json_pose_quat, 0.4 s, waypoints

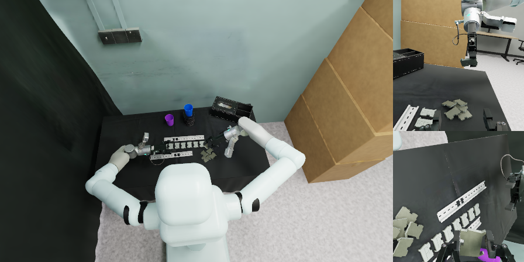R 404 -122 201, -5 82 -57, 23 56 79, 34. L 432 95 175, 5 -100 -4, -98 -6 17, 60. Camera -177 -25 1336, 52 -3 -85, -10 -100 -2
{"right": {"position": [0.404, -0.122, 0.201], "rotation": [0.076, -0.090, -0.881, -0.458], "gripper": 0.034}, "left": {"position": [0.432, 0.095, 0.175], "rotation": [0.517, 0.563, -0.451, 0.461], "gripper": 0.060}}

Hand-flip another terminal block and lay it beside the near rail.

{"right": {"position": [0.386, -0.076, 0.257], "rotation": [0.096, -0.106, -0.801, -0.581], "gripper": 0.023}, "left": {"position": [0.390, 0.056, 0.222], "rotation": [0.617, 0.481, -0.324, 0.533], "gripper": 0.059}}
